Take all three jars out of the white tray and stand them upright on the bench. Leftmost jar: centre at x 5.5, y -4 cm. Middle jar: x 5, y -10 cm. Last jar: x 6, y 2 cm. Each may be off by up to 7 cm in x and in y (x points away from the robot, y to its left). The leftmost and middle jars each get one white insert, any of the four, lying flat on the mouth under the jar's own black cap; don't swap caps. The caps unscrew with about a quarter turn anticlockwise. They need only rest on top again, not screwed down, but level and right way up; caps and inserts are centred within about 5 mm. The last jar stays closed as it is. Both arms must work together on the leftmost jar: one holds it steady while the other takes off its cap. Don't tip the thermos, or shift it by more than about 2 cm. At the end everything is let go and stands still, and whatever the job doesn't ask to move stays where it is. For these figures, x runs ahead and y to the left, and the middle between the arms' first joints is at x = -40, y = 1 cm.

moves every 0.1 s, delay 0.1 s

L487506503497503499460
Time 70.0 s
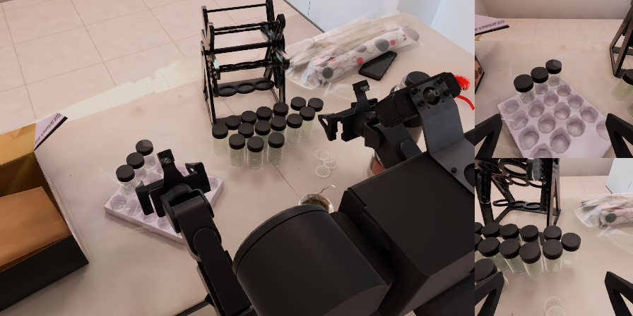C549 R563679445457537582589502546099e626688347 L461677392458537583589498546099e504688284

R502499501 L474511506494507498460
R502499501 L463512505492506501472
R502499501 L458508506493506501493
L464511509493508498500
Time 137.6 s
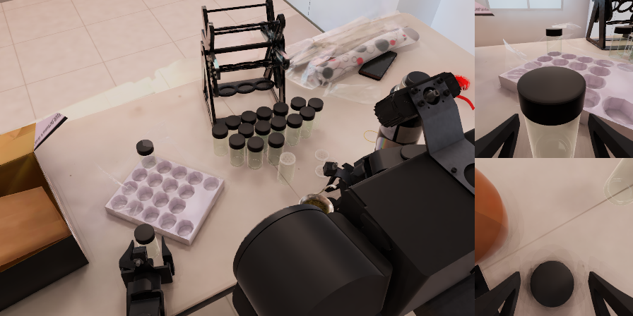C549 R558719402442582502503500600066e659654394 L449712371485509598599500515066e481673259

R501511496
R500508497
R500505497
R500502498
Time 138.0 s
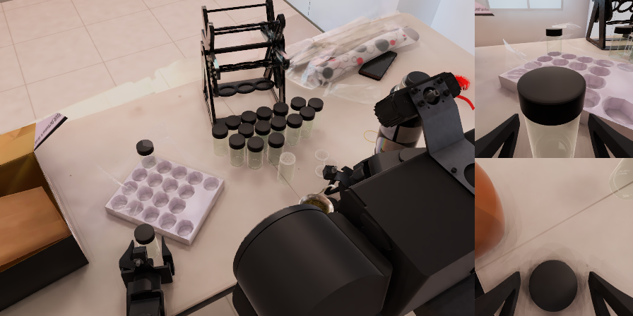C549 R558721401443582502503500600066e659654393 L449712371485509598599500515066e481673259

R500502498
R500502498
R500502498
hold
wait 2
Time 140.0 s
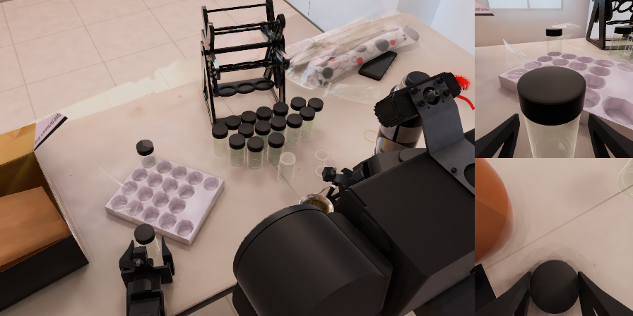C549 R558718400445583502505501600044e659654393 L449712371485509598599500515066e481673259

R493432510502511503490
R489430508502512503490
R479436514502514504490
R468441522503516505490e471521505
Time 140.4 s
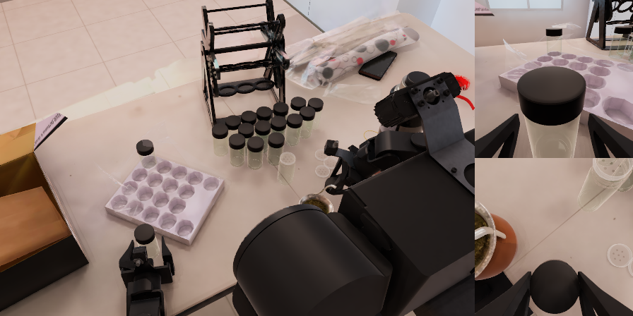C549 R557697405449585513526500597044e657655394 L449712371485509598599500515066e481673259

R460458525502514506490e460527506
R461472523502512506490
R471485529502513502490
R481492522501509501490
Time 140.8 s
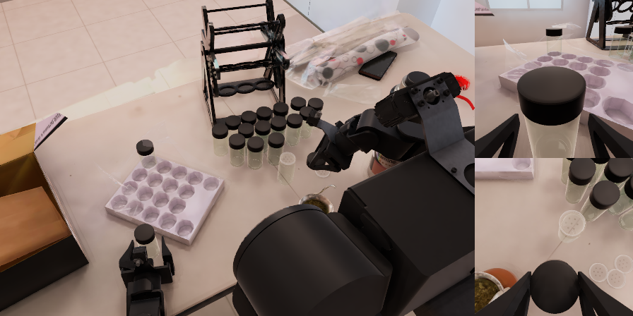C549 R543686413449582524543501590044e645662396 L449712371485509598599500515066e481673259

R481494522501509501490
R479496527501512500490
R471494528501512501490e462502516
R478495519501507501490e473497516
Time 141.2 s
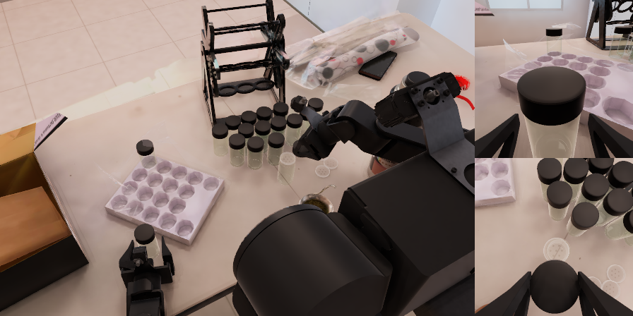C549 R534684421451581532557502582044e634665399 L449712371485509598599500515066e481673259

R492507512501503498490
R500517508
R501520505
R500518502
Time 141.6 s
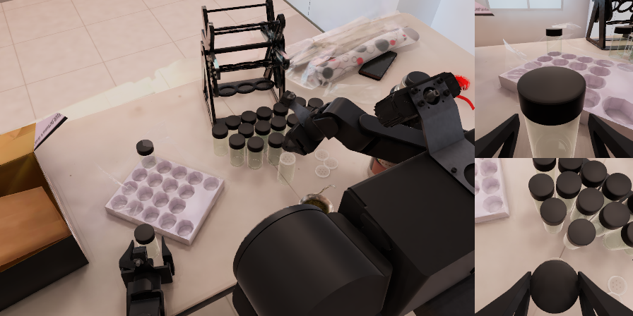C549 R532687424453581535559500581044e629665401 L449712371485509598599500515066e481673259

R500516500
R500513500
R501511500
R501512499
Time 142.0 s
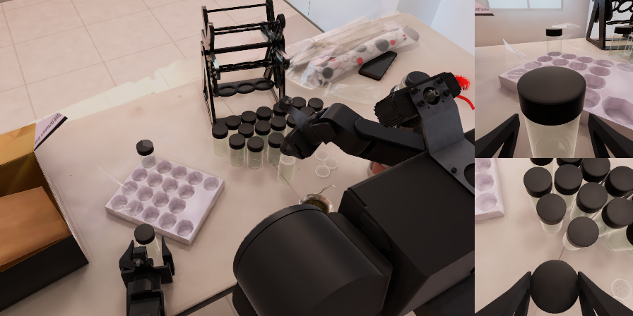C549 R531691425453581534559500581044e629666400 L449712371485509598599500515066e481673259

R500512500
R500512500e500499501
R501508499
R502505499
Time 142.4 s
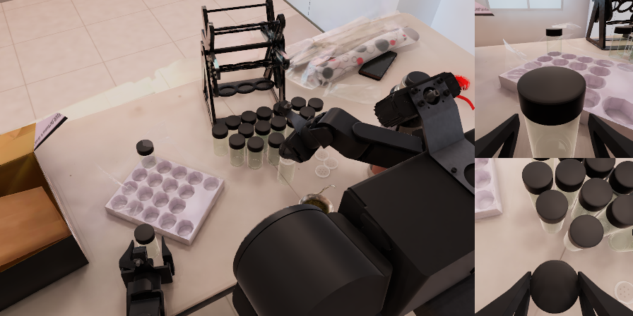C549 R531695424453582534558500581044e629667399 L449712371485509598599500515066e481673259

R503501503
R503501503
R503501503
R502501502
R502500502
R502500502
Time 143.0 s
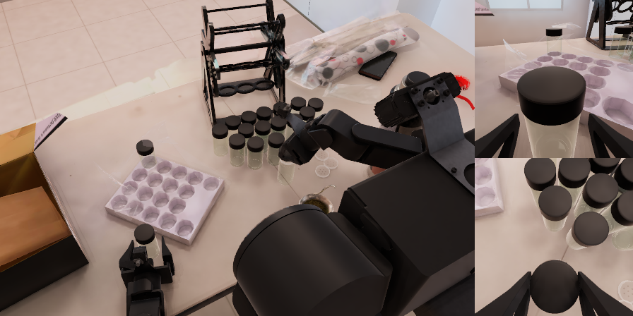C549 R531695424454582534559500581044e629666399 L449712371485509598599500515066e481673259

R501500502
R502500502
R501499502
R501499502
hold
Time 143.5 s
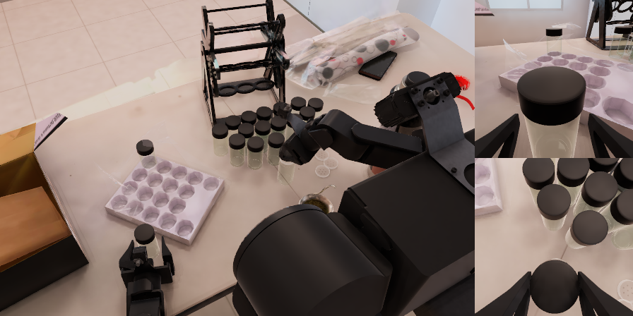C549 R531695424454582533559500581044e629666399 L449712371485509598599500515066e481673259

hold
R500500501
R500502502
R501504502
R502505502
R501503500
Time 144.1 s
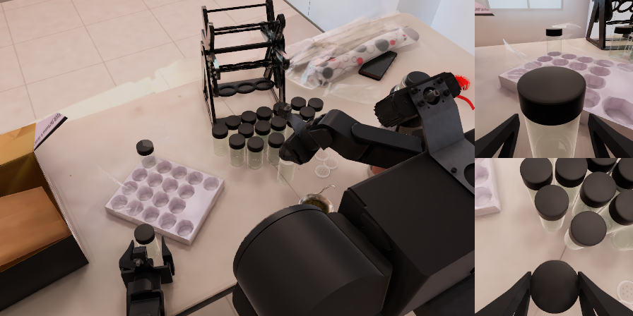C549 R531696425454582534559500581044e629666399 L449712371485509598599500515066e481673259

R501502499
R500502499
R500502499
R500502499
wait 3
R500501498
R500501497
R500501497
R500501497
R500501497
R500501497
R500500498
hold
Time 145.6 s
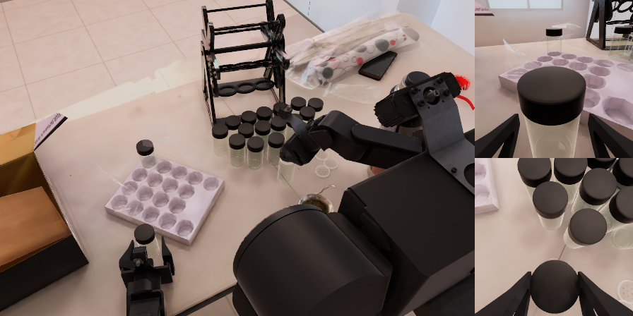C549 R532697425454582534559500581044e630666399 L449712371485509598599500515066e481673259

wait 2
R499501499
R499502499
R500503500
R500503500
R500503500
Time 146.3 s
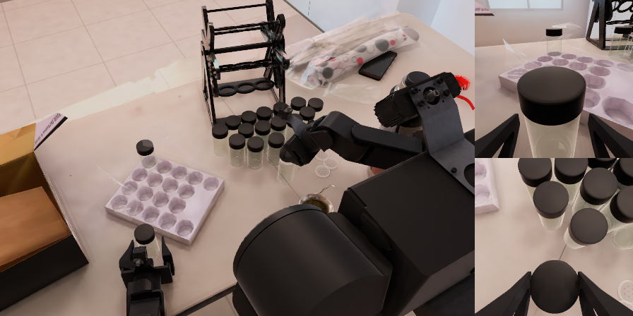C549 R532697425454582534559500581044e630667399 L449712371485509598599500515066e481673259

R500504500
R501504500
R501504500
R501503501
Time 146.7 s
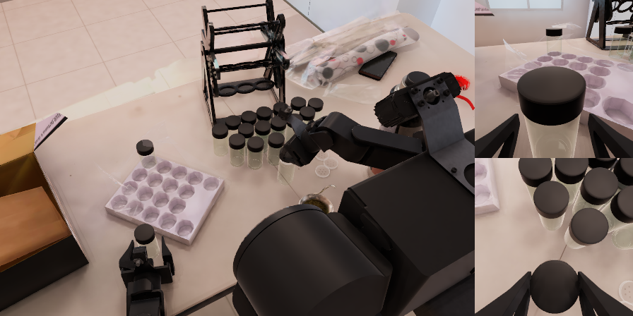C549 R532697425454582534559500581044e630667399 L449712371485509598599500515066e481673259

R500503501
R501503501
R500502500
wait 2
R499501499
R499502500
R499503500
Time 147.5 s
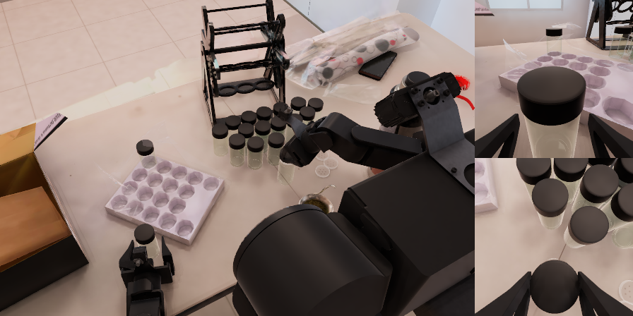C549 R532698425454582534559500581044e630667399 L449712371485509598599500515066e481673259

R500505499
R500507499
R501509499
R501509498
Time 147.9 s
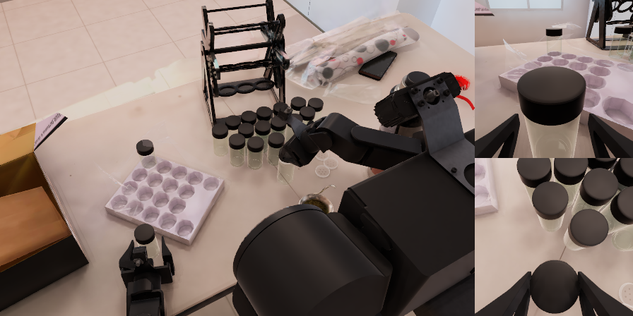C549 R531698425453581535559500581044e630667399 L449712371485509598599500515066e481673259

R502509498
R502508497
R503508498
R503508498
R503508498
R503508498
R503508498
R503508498
R503508498
R503508498
R503508499
R503508499
R504502499
R504497499
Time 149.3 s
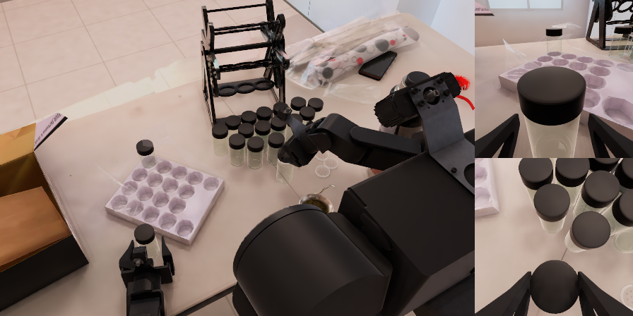C549 R531698425452581535559500581044e629667399 L449712371485509598599500515066e481673259

R503497499
R502497501
R501497501
R501497501
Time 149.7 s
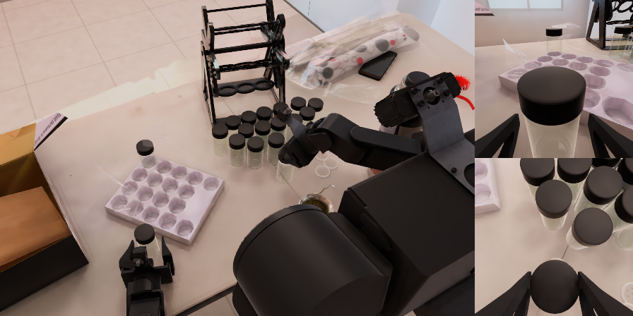C549 R531698424453582533559500581044e629667399 L449712371485509598599500515066e481673259

R501497501
R501497502
R500497501
R500497501
R500497501
R500497501
R500497501
R500498501
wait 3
R501498501
R501497501
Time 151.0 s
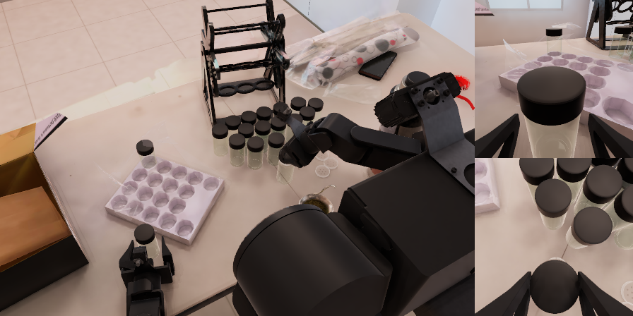C549 R531698424454582533559500581044e629667399 L449712371485509598599500515066e481673259

R501495501
R500494502
R499495502
R497494501
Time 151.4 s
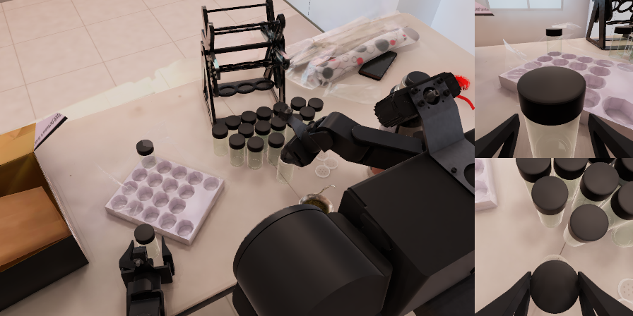C549 R532698425455583533559499581044e630666399 L449712371485509598599500515066e481673259

R497494501
R497494501
R497494501
R497495501
R498497500
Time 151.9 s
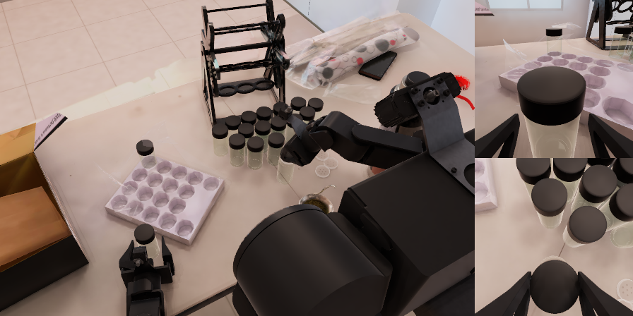C549 R532697425454582534559499581044e630666399 L449712371485509598599500515066e481673259

R498498500
R498499499
R499499500
hold
R498499500
R498499500
R498499500
hold
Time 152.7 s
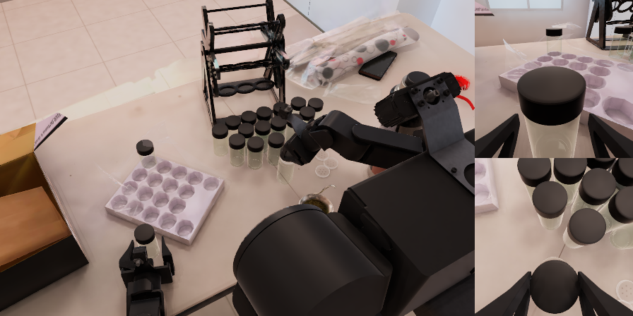C549 R532696425454582534559500581044e630666399 L449712371485509598599500515066e481673259

hold
hold
hold
hold
R498500499
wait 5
R500502499
R500503500
R500504500
R501505499
R501506500
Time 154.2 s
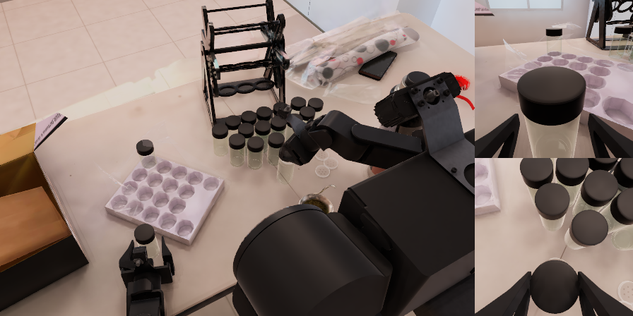C549 R531696425454582534559500581044e629666399 L449712371485509598599500515066e481673259

R502507499
R502508500
R502507500
R503507500
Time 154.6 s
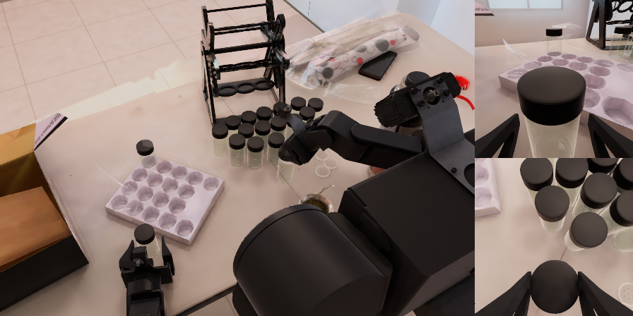C549 R531696425453581534559500581044e629666399 L449712371485509598599500515066e481673259

R503506499
R503506500
R503506499
R502505499
R502503498
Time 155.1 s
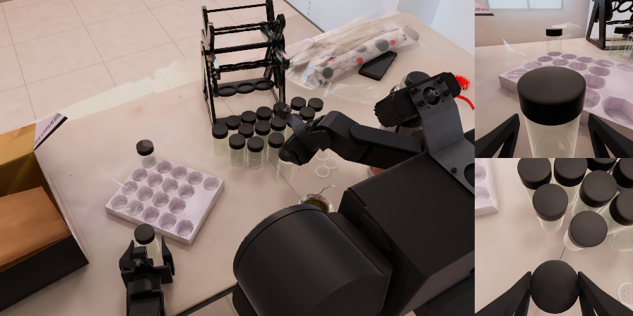C549 R531697425454582534559500581044e629667399 L449712371485509598599500515066e481673259

R501502499
hold
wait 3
R501502500
R501504500
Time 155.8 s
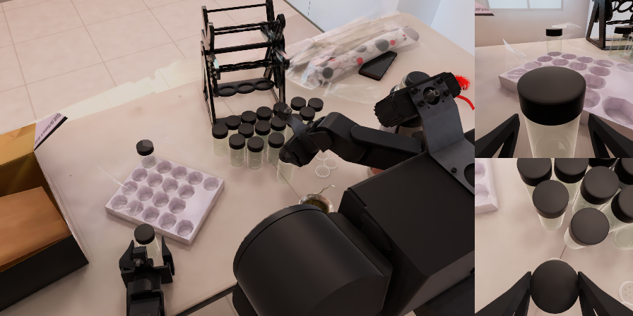C549 R531698425454582534559500581044e629667399 L449712371485509598599500515066e481673259

R501506500
R501506500
R502508500
R502508499
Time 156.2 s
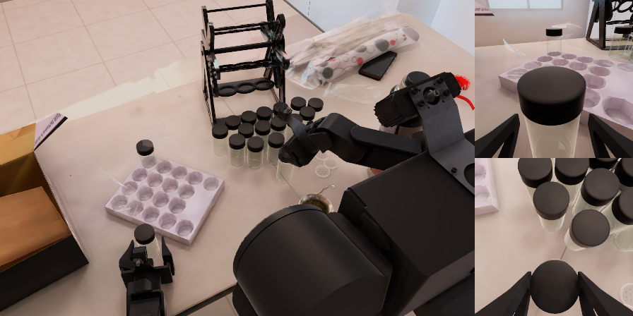C549 R531698425453581535559500581044e629667399 L449712371485509598599500515066e481673259

R503508499
R503508499
R503508499
R503508499
R503507499
R503507499
R503507499
R503507499
R503507499
R503507499
R503507499
R503507499
R503502499
R503497499
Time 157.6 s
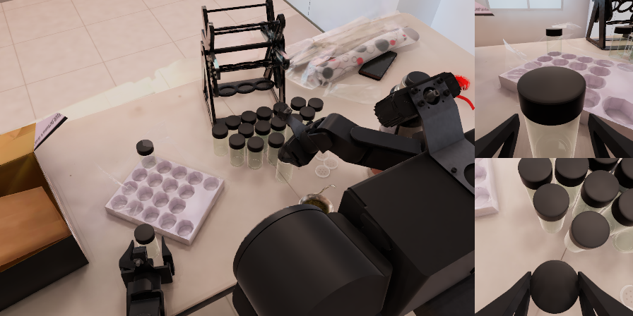C549 R531698425453581535559500581044e629667399 L449712371485509598599500515066e481673259

R502497499
R500497500
R499496500
R500496500
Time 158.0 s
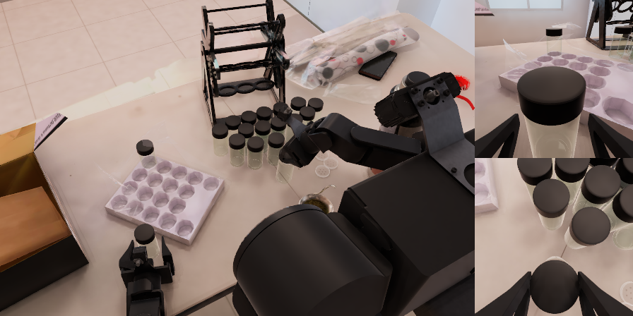C549 R531698425454582534559500581044e629667399 L449712371485509598599500515066e481673259

R499496500
R499496500
R499496500
R499496500
R499496500
R499496500
R499496500
R499496501
R499496500
R499497500
R499498500
R499498500
R499498500
R499498500
R499498501
hold
R499498501
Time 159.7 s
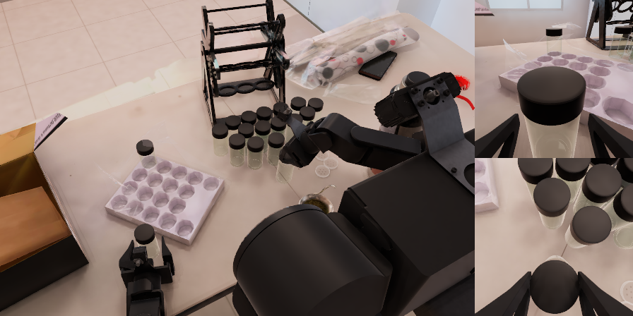C549 R531698424454582533559500581044e629667399 L449712371485509598599500515066e481673259

hold
R500491501
R500482501
R503479498
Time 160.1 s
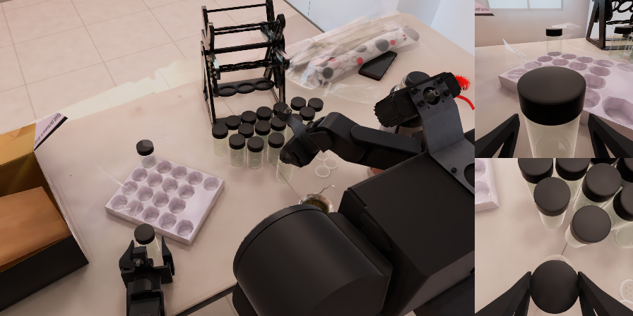C549 R531696424455583533559500581044e630666399 L449712371485509598599500515066e481673259

R507482496
R514492494
R515498493
R515502492
